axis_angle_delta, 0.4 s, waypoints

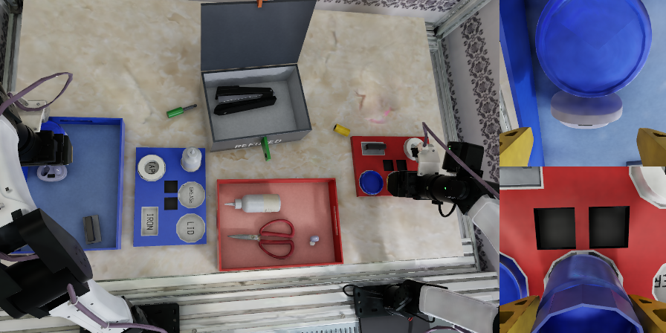R 280 -361 40, 26 -1 -97, -2 -100 0, 56. L 345 475 77, -2 -1 -100, 4 -100 1, 69. Camera 153 202 860, 20 -19 -96, -5 -98 19

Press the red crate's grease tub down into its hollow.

right position: -0.3 0.1 -0.5; rotation: 0.02 1.00 0.01 4.9; gripper: 1.6
left position: 0.3 -0.1 -1.9; rotation: 0.25 -0.96 -0.12 1.6; gripper: 6.9
